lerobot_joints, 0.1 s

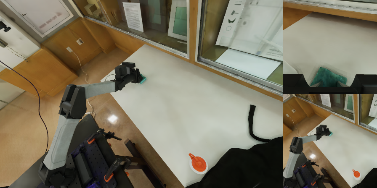R joints 21 160 115 15 2 1, 627 238 26, 82 27 -51, 32 -95 0, 34. Camera 409 -328 617, 17 60 -79, 70 -64 -33
{"j1.pos": 21.3, "j2.pos": 160.0, "j3.pos": 114.8, "j4.pos": 14.7, "j5.pos": 2.3, "j6.pos": 1.1, "grip.pos": 47}

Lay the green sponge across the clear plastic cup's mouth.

{"j1.pos": 26.0, "j2.pos": 152.1, "j3.pos": 99.0, "j4.pos": 18.6, "j5.pos": 24.3, "j6.pos": 17.1, "grip.pos": 47}
